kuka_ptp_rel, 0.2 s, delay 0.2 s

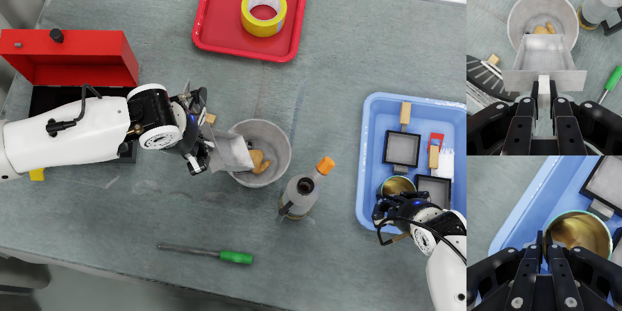R joints -23 -34 31 -66 50 -26 40, 445 -305 44, 43 31 -85, 58 -82 0, 6. L joints -71 30 -79 -97 -17 6 -71, 421 68 232, 18 -28 -94, -85 -52 -1, 13. Camera 156 -42 1052, 30 6 -95, 21 -98 0

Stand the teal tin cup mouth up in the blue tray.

R: PTP_REL {A1 0.01, A2 0.03, A3 -0.04, A4 -0.05, A5 0.01, A6 0.06, A7 -0.01}
R: GRIP(24.3)
L: PTP_REL {A1 10.13, A2 10.64, A3 -1.33, A4 -14.56, A5 -9.31, A6 12.20, A7 9.90}
L: GRIP(0.0)
